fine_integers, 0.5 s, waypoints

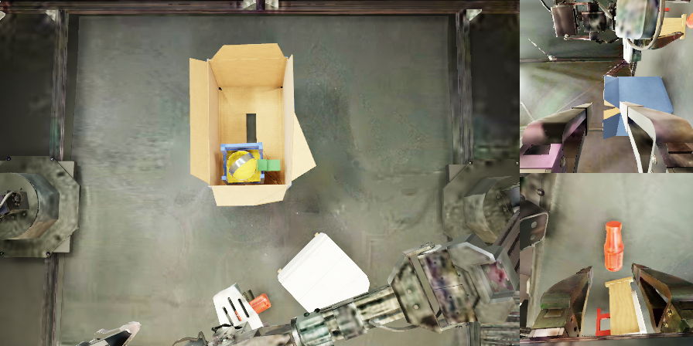R -200 5 55, 4 -12 -99, 88 48 -2, 49. L -198 202 196, 49 -87 2, 2 -1 -100, 29. Camera -11 -10 848, 10 1 -99, 1 -100 -1
-19966,466,5524,15541,26138,-1259,4891,-19834,20194,19600,-4833,19127,-19452,2941

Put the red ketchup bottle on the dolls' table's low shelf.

-19960,1022,5663,15037,26412,-851,4989,-19821,20220,19577,-4833,19125,-19443,3028
